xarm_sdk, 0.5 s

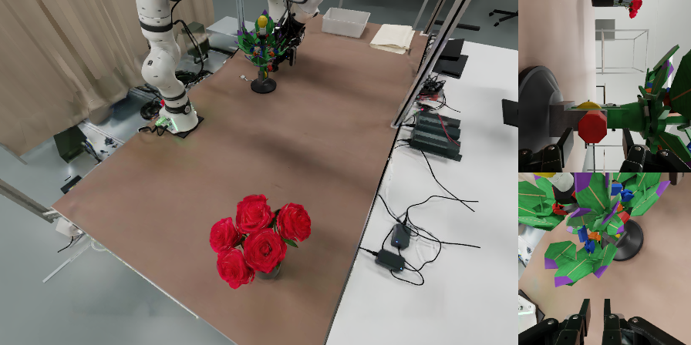R 364 -149 330, -50 8 -86, 77 51 -39, 19. L 201 53 101, -2 -100 0, 0 0 100, 56. Camera 859 -1159 866, -32 51 -80, 86 50 -3
right.set_servo_cartesian([363.9, -148.8, 329.5, -155.4, -18.5, 115.3])
right.set_gripper_position(189)
left.set_servo_cartesian([200.9, 52.8, 101.4, 89.8, -0.1, -1.0])
left.set_gripper_position(544)

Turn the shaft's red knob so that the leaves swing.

right.set_servo_cartesian([363.9, -148.8, 329.5, -155.5, -18.5, 115.4])
left.set_servo_cartesian([203.8, 30.9, 95.0, 89.4, 1.3, -0.9])
left.set_gripper_position(546)
